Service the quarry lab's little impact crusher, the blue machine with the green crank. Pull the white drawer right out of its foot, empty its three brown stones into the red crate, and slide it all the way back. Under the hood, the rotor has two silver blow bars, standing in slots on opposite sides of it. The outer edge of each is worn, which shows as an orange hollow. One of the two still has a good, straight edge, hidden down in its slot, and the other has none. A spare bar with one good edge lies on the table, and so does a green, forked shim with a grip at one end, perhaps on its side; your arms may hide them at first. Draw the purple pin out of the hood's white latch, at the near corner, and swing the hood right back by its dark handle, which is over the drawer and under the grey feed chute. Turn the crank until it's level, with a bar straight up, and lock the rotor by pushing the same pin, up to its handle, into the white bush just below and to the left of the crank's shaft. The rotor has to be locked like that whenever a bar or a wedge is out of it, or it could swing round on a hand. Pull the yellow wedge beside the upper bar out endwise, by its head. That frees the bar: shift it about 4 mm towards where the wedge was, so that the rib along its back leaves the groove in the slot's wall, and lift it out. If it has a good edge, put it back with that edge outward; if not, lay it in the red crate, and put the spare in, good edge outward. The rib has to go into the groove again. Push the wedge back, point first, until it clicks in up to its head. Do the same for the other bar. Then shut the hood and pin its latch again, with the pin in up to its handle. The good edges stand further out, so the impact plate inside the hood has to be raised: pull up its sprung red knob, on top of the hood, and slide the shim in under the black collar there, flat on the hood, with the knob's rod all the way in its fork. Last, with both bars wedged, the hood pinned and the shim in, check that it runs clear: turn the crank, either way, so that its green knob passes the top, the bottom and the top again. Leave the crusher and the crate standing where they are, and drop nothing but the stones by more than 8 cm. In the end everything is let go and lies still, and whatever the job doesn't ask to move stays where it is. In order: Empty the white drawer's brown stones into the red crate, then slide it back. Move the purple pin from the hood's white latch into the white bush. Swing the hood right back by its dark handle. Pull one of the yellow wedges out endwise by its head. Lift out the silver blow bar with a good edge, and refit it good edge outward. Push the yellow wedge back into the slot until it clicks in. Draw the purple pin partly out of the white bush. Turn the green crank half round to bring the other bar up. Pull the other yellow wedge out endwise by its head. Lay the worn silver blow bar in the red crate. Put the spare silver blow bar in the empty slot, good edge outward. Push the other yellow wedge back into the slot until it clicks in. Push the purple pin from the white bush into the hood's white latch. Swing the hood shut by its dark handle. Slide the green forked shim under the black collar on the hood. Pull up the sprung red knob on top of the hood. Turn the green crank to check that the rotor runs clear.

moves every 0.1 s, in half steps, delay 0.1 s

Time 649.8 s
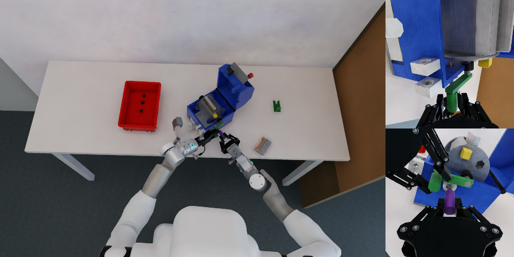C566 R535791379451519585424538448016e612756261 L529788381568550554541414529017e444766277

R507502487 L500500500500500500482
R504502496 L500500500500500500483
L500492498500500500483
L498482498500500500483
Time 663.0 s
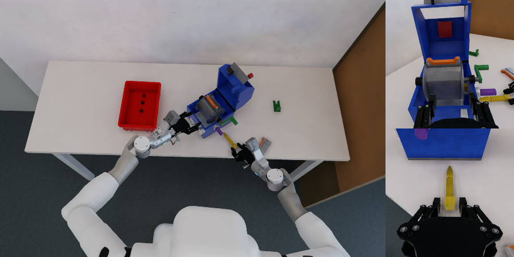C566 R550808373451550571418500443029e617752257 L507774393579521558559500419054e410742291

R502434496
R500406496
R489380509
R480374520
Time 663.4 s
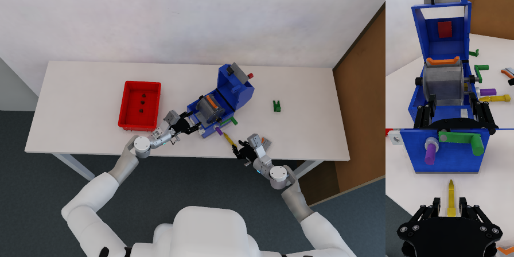C566 R550792372451552570418500443029e619749259 L507774393579521558559500419054e410742291

R458382552
R442400575
R430412589
R428420593
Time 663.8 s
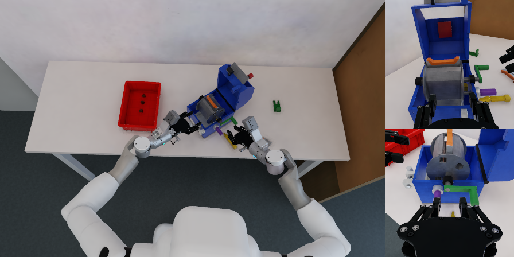C566 R539772385451551571418500443029e613750271 L507774393579521558559500419054e410742291

R436444588
R443466581
R461496558
R475508536
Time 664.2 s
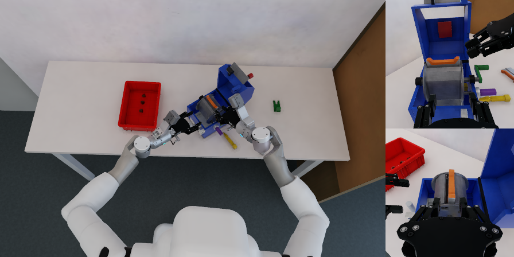C566 R527764401451550571418500443029e603750287 L507774393579521558559500419054e410742291

R491512517
R499504506
hold
hold
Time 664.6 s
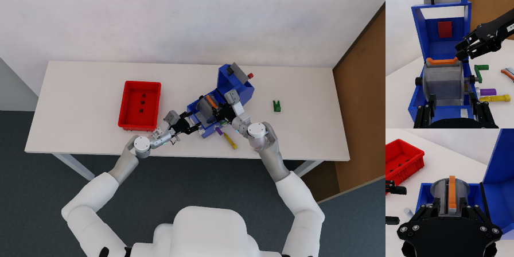C566 R526766403451550571418500443029e600749290 L507774393579521558559500419054e410742291

hold
R501512506498502504500
R499522510495500507500
R495528512495500507500
R495524514497502506500
R495514507
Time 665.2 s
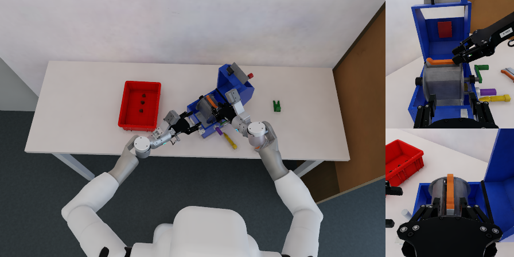C566 R525770405449550570417495444029e599749291 L507774393579521558559500419054e410742291

R498506502
R498502500498500500470
R500502500500500500470
R500500500500500500483
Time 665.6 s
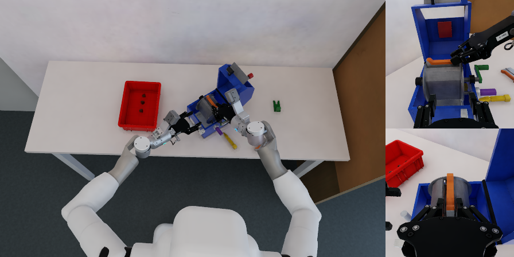C566 R525770406449550570417495444012e598750291 L507774393579521558559500419054e410742291

R500502500500500500489
R498500496498500500489
R493500493498500500489
R493490495 L502496502493500495500
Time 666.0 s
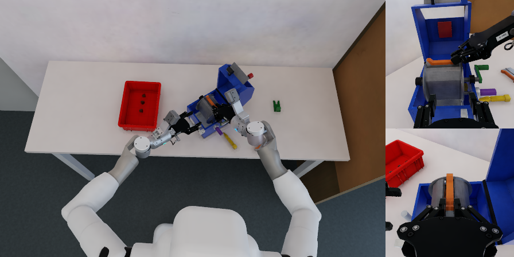C566 R524770406449550570417495444012e598750291 L507774393579521558559500419054e410742291

R498478498 L502494504489498489500
R502460502 L503486510476496478500
R504442504 L507482511465496469500
R498430498504500498490 L507474515456494462500
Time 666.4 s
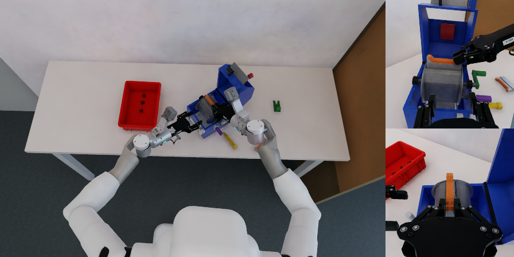C566 R524766405449551569417494444012e597749292 L508772394580519556559482422054e411743291

R489424493508500495490 L508474517450494456500
R481440490508500495490 L508472517448494454500
R479456490506500495490 L506474518448492454500
R487478493 L506474518450492454500
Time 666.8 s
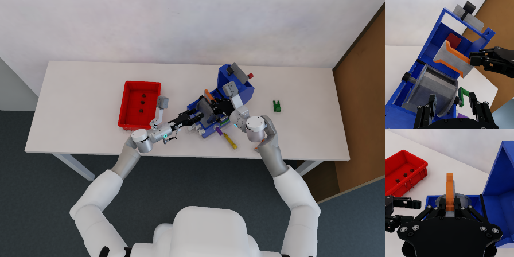C566 R522754403452551571417500444012e597747295 L510766397583512554546432443054e416747292

R496488498 L508476517448494454500
R502496500e514488503 L508476519448494454500
Re516486505 L506472520450492454500
L505476516454494460500
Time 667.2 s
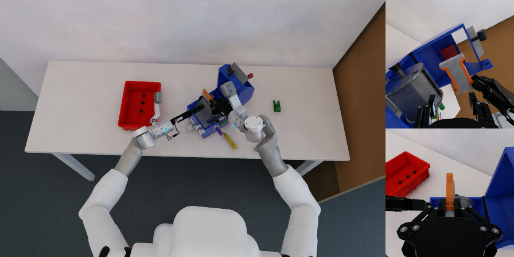C566 R521752403452550572417500444012e597746295 L512760401584504555520405477054e422750292

L507480513459496464500
L505486510472496474500e528518494
L503490506485498485500e520514494
L500494502493498493500
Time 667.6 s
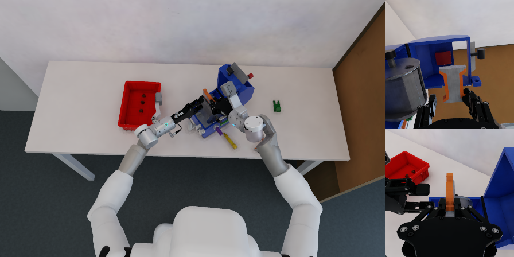C566 R521752403452550572417500444012e598745296 L513757403583500556501400499054e426753291

Re508492503
Re508492503
hold
hold
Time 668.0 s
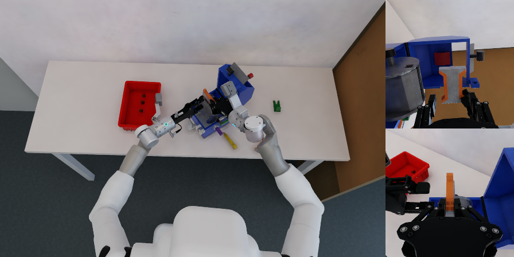C566 R521752403452550572417500444012e599744296 L513757403582500557500400500054e427754291

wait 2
L502498504500492500500
L505498508500482500500
L513498509502464500500
L515498515504448500500
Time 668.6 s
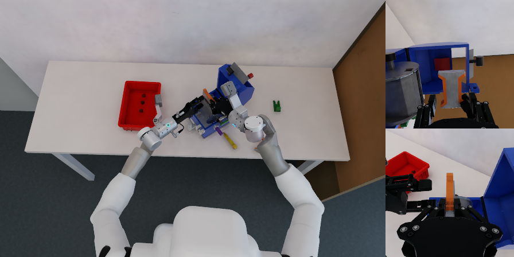C566 R521752403452550572417500444012e599744296 L512757406572500570501400499054e431757288

L525496514502454498500
Re510488503 L529498515500464498500
Re512486505 L526496522502482500500
L526500524
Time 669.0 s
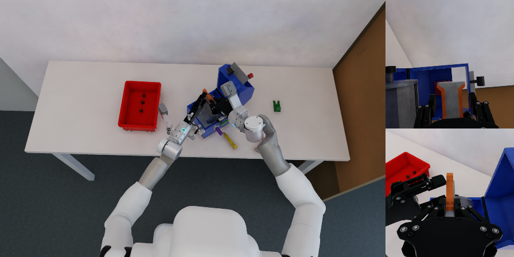C566 R521752403451550572417500444012e600743296 L516756409552499586501400498054e439762284

L510498521
L505496508
L502498502500500500460
L502498500500500500460
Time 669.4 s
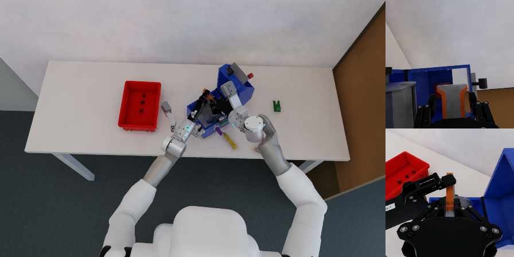C566 R521752403452550572417500444012e600743296 L518756412551499586501400498042e442762287

L502498500500500500460
L498500502500498502466
L498500502500498502466
L498500502500500500466
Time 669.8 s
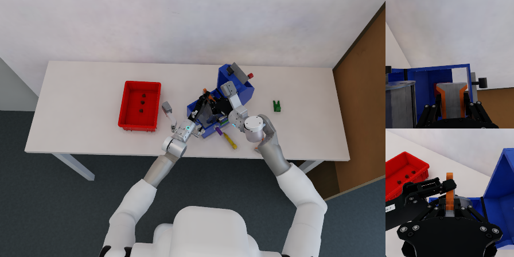C566 R521752403452550572417500444012e600743296 L519756412551499586501400498034e443762287

R500500500500500500514
R500500500500500500512
R500500498500500500510
R498500498
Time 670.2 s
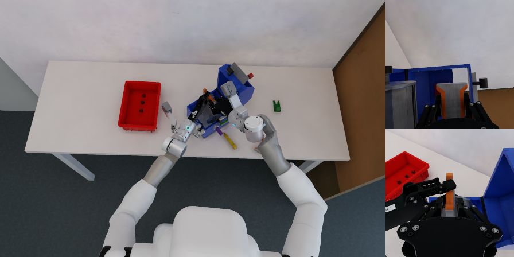C566 R521752403452550572417500444022e601743296 L519757412551499586501400499034e443762287

R507494489
R516488478
R531476461e538492477
R539466444e549490468
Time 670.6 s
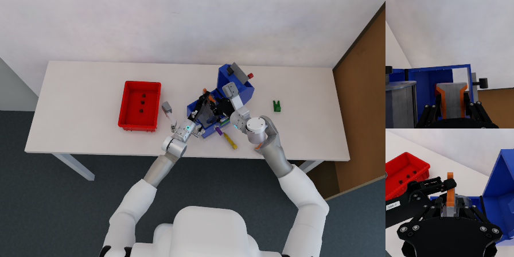C566 R524749399451550571417499444022e604743293 L519757412551499586501400499034e442762286

R546486450502508498540 L489498489
R544514458504516500540 L478500478
R552554451504528502529 L451510466497502510490
R564574448506540501510 L430514458496506520490
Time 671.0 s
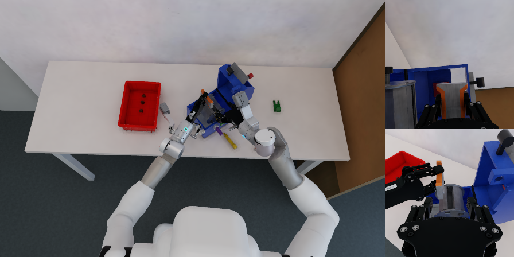C566 R534749390461547579411502455061e610747282 L514757408552501586503400499034e436761284

R569594438506546501500 L410518476491510539490
R570598434506548503500e505544395 L403524495487514553490
R572604431506548503500e499534400 L394518509487516561490
R572604431506548501500 L393514512486518566490
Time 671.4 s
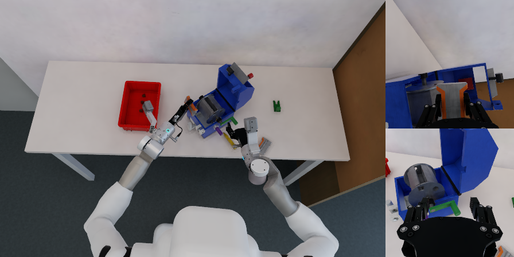C566 R551765379492539592401503490063e609756263 L495763405555528579538408506034e420754284

R570608430504548504500 L393516512486518568490
R568608432504550504500 L391516514486518568490
R558614435500554502500 L391520514484518568490
R545616438500556502500 L393518516484518568490
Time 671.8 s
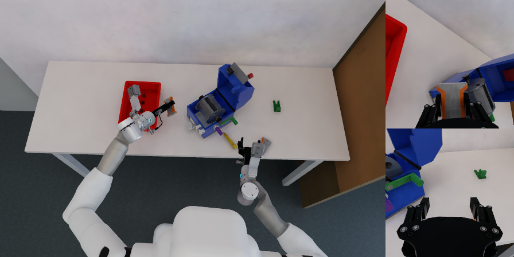C566 R566785367527534590404500529063e601763249 L473768406543562565578438507034e409740292

R524602450498548500500e390546462 L393518516486518568490
R510590457496542500500e381540468 L391518516486518566490
R509566469496532502500 L399524513485514560490
R506544479496520500500 L407530512487512553490
